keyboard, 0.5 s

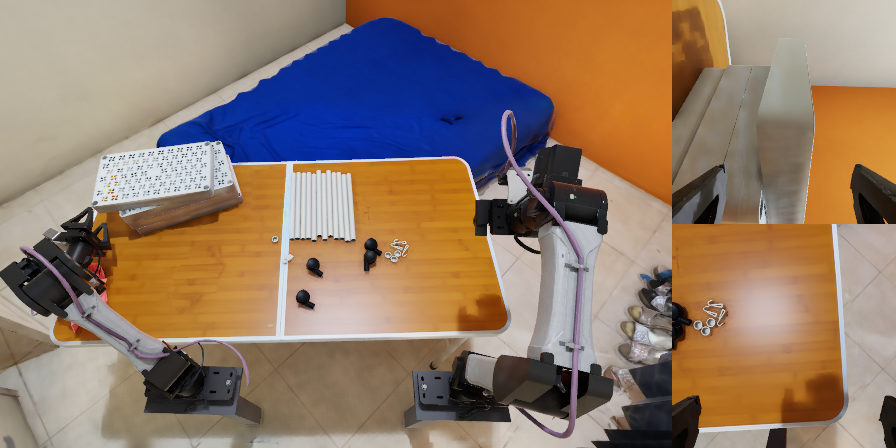R 326 634 404, 1 88 47, 100 1 -4, 90. L -656 822 539, 1 5 100, -1 -100 5, 64. Camera 947, -1 85 53, 100 1 0

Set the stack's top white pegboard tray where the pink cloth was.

L> a3 f3 w19 q1
